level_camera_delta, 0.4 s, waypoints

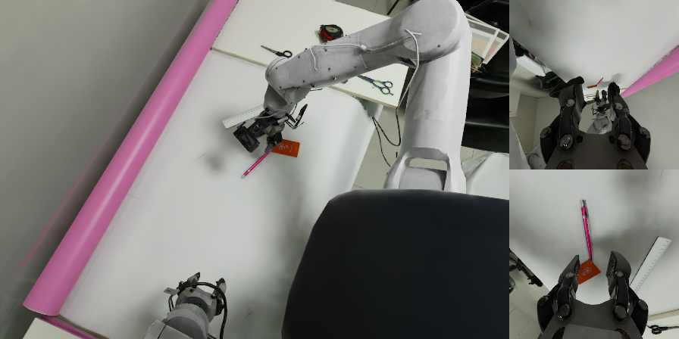R 22 852 435, -25 94 -24, -62 4 78, 50. L -108 753 34, 6 88 47, -89 -16 42, 40. Camera 917, 0 92 38, 100 0 0

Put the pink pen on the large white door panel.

R482493456503483502501 L500500500499499500501
